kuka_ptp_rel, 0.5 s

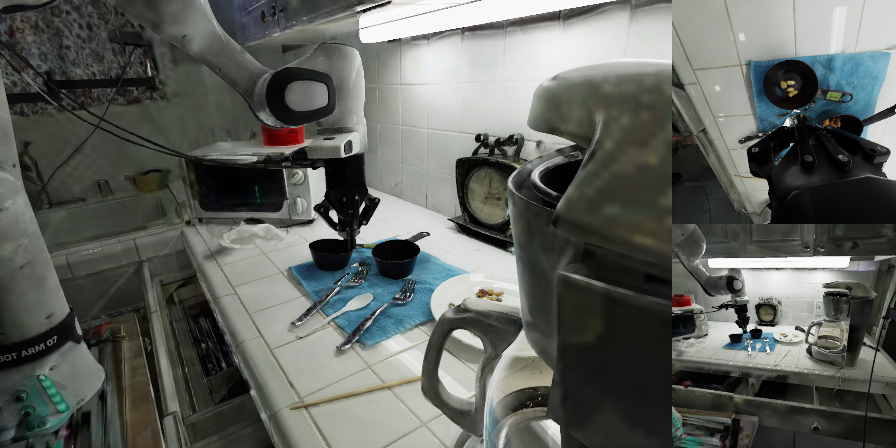R joints 9 7 -21 -126 -3 131 90, 524 -117 70, -4 -7 -100, 99 -14 -3, 6. Camera 162 -696 374, 47 81 -36, 85 -52 -7

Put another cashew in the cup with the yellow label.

PTP_REL {A1 0.96, A2 -1.69, A3 1.66, A4 -3.67, A5 2.96, A6 3.19, A7 1.97}
GRIP(0.0)
